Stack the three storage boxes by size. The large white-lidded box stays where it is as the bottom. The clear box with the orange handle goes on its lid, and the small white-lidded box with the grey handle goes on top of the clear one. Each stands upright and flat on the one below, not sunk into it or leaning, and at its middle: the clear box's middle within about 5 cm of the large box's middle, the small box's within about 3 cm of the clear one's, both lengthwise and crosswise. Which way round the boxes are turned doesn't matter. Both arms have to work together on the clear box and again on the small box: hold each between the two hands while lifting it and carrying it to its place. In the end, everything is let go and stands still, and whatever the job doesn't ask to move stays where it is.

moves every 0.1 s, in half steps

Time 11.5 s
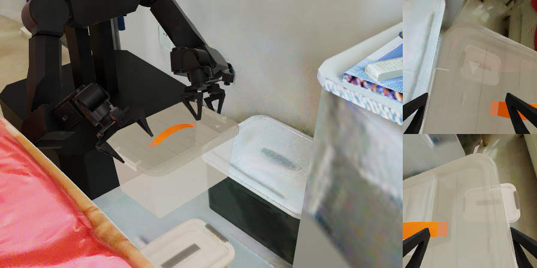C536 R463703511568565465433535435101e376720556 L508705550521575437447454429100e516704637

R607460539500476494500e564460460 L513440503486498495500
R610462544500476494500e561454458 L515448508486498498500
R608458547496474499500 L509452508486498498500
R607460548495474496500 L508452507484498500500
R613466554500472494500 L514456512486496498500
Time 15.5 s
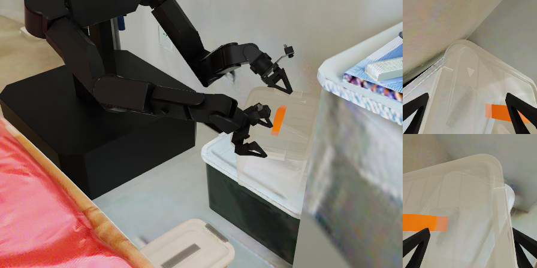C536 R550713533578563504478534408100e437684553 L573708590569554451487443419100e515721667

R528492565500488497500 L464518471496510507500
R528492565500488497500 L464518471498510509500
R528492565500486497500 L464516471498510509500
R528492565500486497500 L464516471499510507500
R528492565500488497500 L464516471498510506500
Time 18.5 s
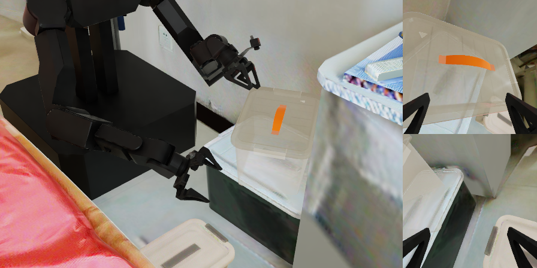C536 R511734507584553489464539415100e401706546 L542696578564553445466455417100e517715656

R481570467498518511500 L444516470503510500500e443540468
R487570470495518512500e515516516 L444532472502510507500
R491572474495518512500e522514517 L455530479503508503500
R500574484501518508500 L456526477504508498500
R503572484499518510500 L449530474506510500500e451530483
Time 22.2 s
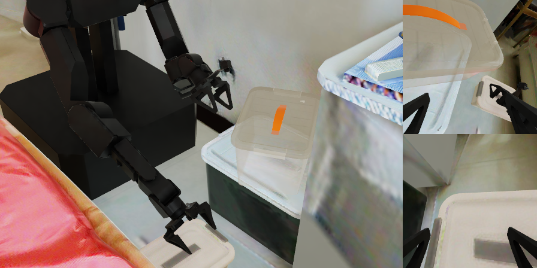C536 R504770492564566461432524430100e416705551 L519707563556555438452460422100e499725647

R513488503
R506496502
R504496501
R503496500
R504496501
R501508508 L500502500500502500500
R500518516 L498504499
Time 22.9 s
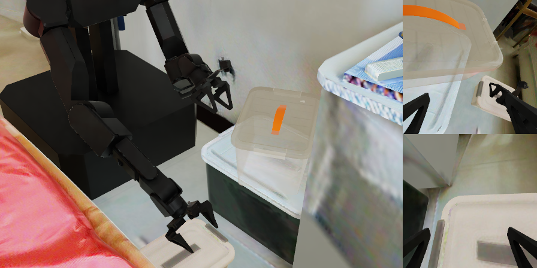C536 R505770493564565460433524430100e416705552 L519707563556555438452461422100e499725647

R496534526 L498508499502504501500
R492548536 L497510500
R483562541 L499512502
R477560538 L499512502503502500500e512496508
R473548540 L497518497504504501500e515494508
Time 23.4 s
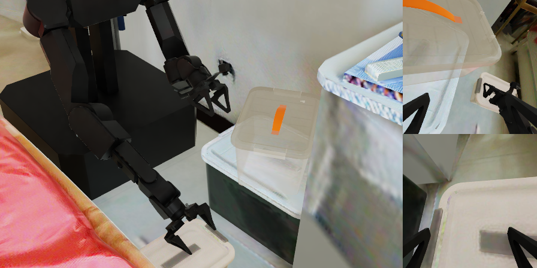C536 R504776497565564459433523430099e414710554 L516709562553556436449461423100e499726647

R469544547 L500514497504504498500
R459544571506498505500 L505518497507504498500
R449540583511500509500 L501524493507508498500
R456540568509498505500 L503518497506504500500
R456540568510498506500 L504522501506504500500
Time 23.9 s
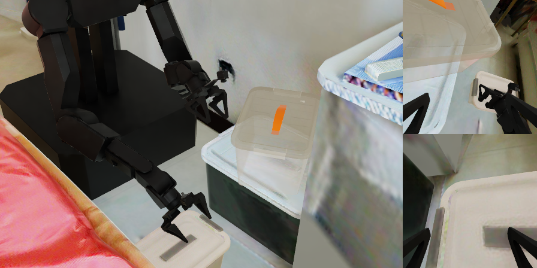C536 R500776509565565460433524430099e403720559 L515713559549559435445463425100e500726648

R447542573512502513500 L498528496507506501500
R454540564511500509500 L500528500507504501500
R453540565511498509500 L498528499506504500500
R447540573514500512500 L494530495507506501500e509498508
R453540563511500509500e456536538 L497526497507504501500e513496506
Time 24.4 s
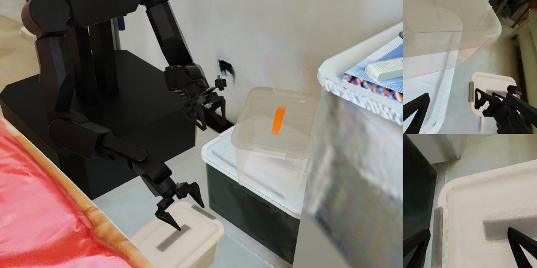C536 R495776521562570464432524431099e395726564 L512719557544562436441466427100e499726649

R461524554509500508500e464528532 L500526494507506498500
R462508544511502509500 L499528489506508500500
R466480529507500504500 L490540481507510501500
R475452502 L481550476510512501500
R480444480498500496500 L482548481509510502500
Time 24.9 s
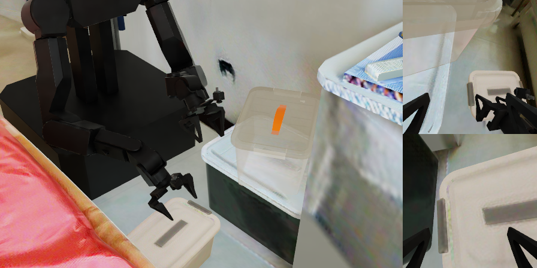C536 R489773527558575468431525432099e388729566 L509727553539565435435470430100e499726649

R472458462497500492500 L476542479507510504500
R457472446501502490500 L476540476507510504500
R440480429501506490500 L476544473507510504500
R433488422498506493500 L474546472506510502500
R436494433501504493500 L474546472506510502500
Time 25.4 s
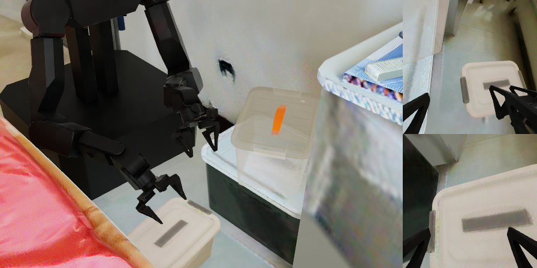C536 R482765517564569468434530431099e380726562 L504735546533568435429472435100e496727646

R438502437502504494500e457492494 L473550473507510504500e495494485
R432508432503506497500e460492494 L474552472506512502500e498494487
R426512432505508497500 L483550471506512500500
R425514434505506497500 L484550473506510502500
R426512430503506497500 L487554475503512503500
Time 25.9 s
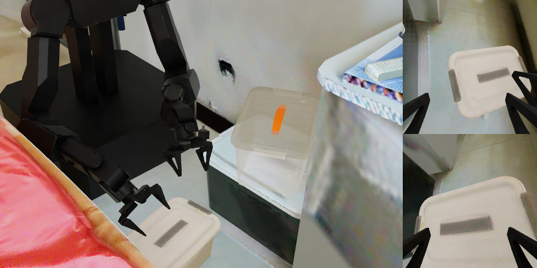C536 R470764502570565470437536431099e372722559 L495749539522572434422472444100e493727644

R429510429503508497500 L496558480503512503500
R435506435503506497500 L505558488503510503500
R454500449500506497500 L508540494
R468500458500506497500 L510534498502500501500
R480506474 L505532497500502503500e511494499
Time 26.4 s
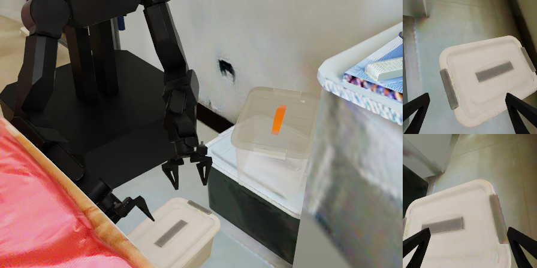C536 R461766493571563469437538433099e367719556 L494760535515572433418471450100e492727643

R479508476 L504538501502502504500e513494501
R479506476501504498500 L513530501
R480502477 L519524503501500498500
R479500476 L517518502
R480498477 L517514502501500498500
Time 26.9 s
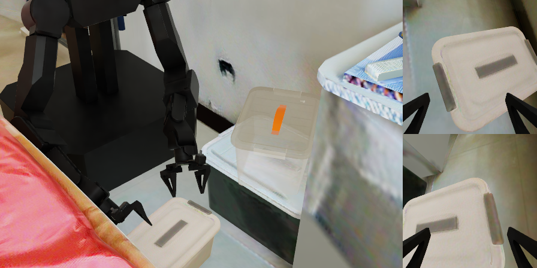C536 R459768491572563470437539433099e368719555 L492766535512573433417470452100e492727643

R482498478 L516514500
R483498480500504497500 L516514500500500500500
R483498480 L513512501e517490499
R483496480 L514504502e518490500
R485494481 L519498503500502494500
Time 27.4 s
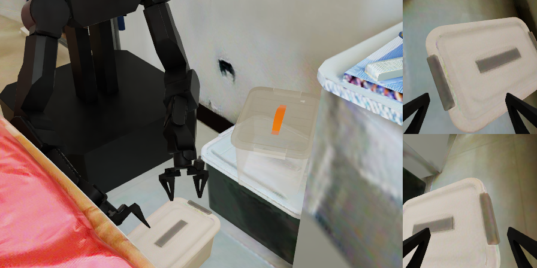C536 R458769490572563470437540433099e368718555 L490771536510574433417469453100e493727643

R488492484 L525488496
R488492487 L522486496
R488492487 L521486494
R488492487 L519486493
R488492487 L521486494
R488492487 L521486494
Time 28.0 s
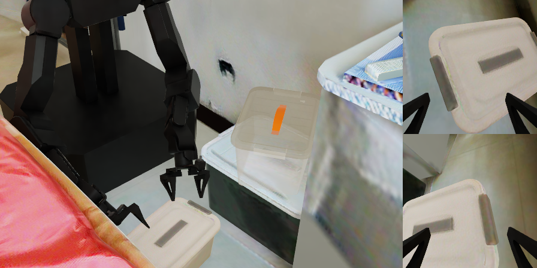C536 R457768489572562469437540434099e367718555 L491772536510574433417469453100e493727643

R491496489 L519486493
R498498496 L519486493
L518486495
L519484493
L518484495
L519484493
L519484493
L519484493
L519484493
L518484495
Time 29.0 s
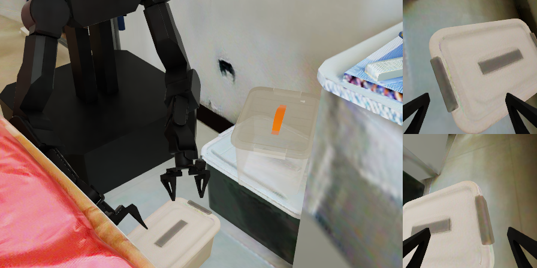C536 R456768488572562469436540434099e367718554 L492771536510573433417469453100e493727643

L517488496
L508494499
L506496500
L506496500
L506496500
L506496500
L506496500
L504496498
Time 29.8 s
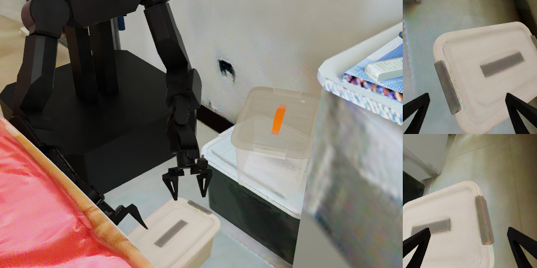C536 R456768488572562469436540434099e367717554 L493770536511573433417470453100e494726643

L501494498
L501496498
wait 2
R514502491500494500500 L503498503498496499500
R529502483500486500500 L505500504494492498500
R530530478500488503500 L499530504493492499500
R531566490502490504500 L493560508496492499500
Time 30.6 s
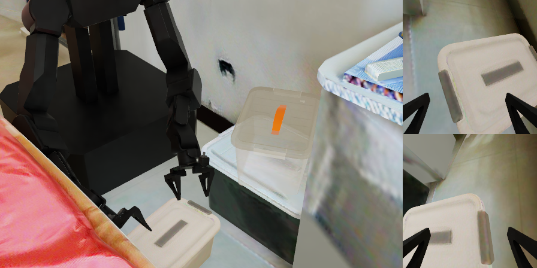C536 R460765483576559472442541429099e372714550 L496768534516568429417470452100e494726643

R518590516506494508500 L483578507503494503500
R506584527508500509500 L468586506509498508500
R508548534503498505500 L462554488508498507500
R517530539 L463530478503498505500
R528514546 L463516473
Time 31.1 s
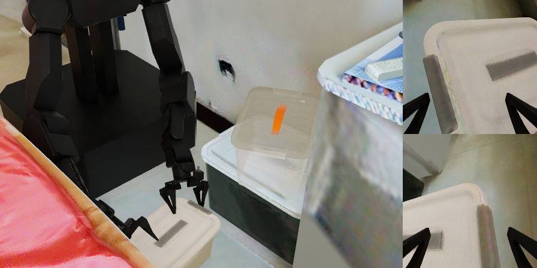C536 R465777485575561473441541430099e381713549 L491781532518570430418471450100e488726638

R533514556500494503500 L470506468e486476456
R534514559500494500500 L475498465e490470451
R524508542500494500500e498522520 L481496476e496476465
R528508546501492498500 L464494471
R530508545501492498500 L460496476
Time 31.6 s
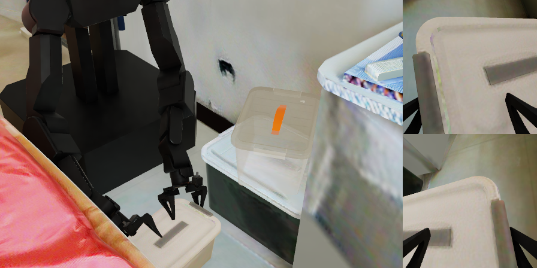C536 R466778489573563472440539431099e380716552 L491783528520570432420471447100e487722632

R531508546503492497500 L460490476
R536504547503490497500 L461482484499504504500
R536502547503488497500 L459472486499504504500
R534492546501488496500 L462464485497506503500
R532484542501490496500 L462454483495508503500
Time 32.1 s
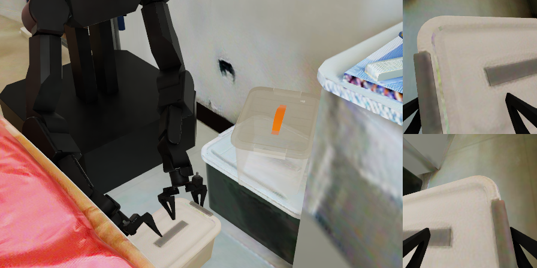C536 R466777490572564472439539431100e379717552 L491782529521573435421474445100e488721631

R532462539500490494500 L459436480492508503500
R529444534500490494500 L455420476489508504500
R526420531498490493500 L452398473486508504500e520488499
R526406531498490493500 L450384475486508504500e524482494
R528434532498490493500 L459404471487510502500
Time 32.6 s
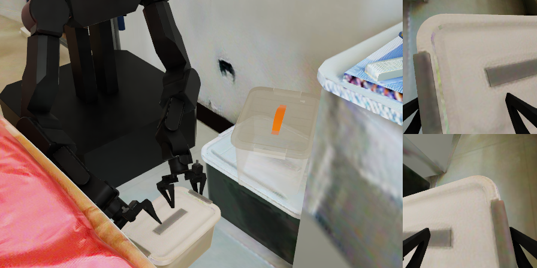C536 R466764491572564473439539431100e374718553 L491770530521574436422473443100e493720633

R529464531495490493500 L461430466486510501500
R528496535500492497500 L459460474490508502500
R528502538501490496500 L456470477492508503500
R528502538501490496500 L456470477492508503500
R527504539501490498500 L456470477492508503500
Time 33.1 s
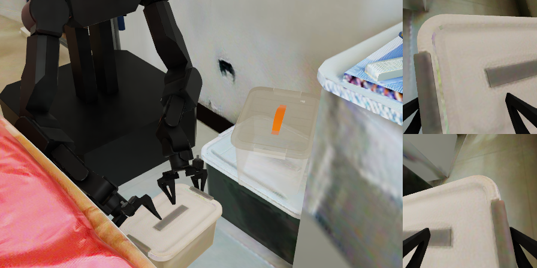C536 R466761490573562471439539431100e373717553 L492766529521573435422473444100e494719633

R525506538501490498500 L455470479492510503500
R526504537501490496500 L455470479492510503500
R526504537501490496500 L456470477492508503500
R525506538501492498500 L455470476492508503500
R524506537501492498500 L453470477492510503500
